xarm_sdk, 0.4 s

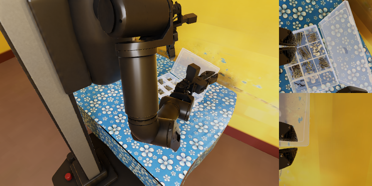R 517 -191 161, 100 -2 0, -2 -100 0, 12. L 390 6 198, 18 -8 -98, -37 -93 0, 0. Camera -205 -534 697, 42 59 -69, 81 -58 0
right.set_servo_cartesian([516.7, -191.5, 161.0, 124.4, -89.8, 54.4])
right.set_gripper_position(113)
left.set_servo_cartesian([390.2, 5.6, 198.4, 179.7, -11.1, -21.7])
left.set_gripper_position(0)

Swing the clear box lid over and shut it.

right.set_servo_cartesian([499.7, -201.7, 166.0, 106.5, -89.7, 72.2])
right.set_gripper_position(118)
left.set_servo_cartesian([445.1, 7.8, 206.9, 179.8, -12.7, -19.8])
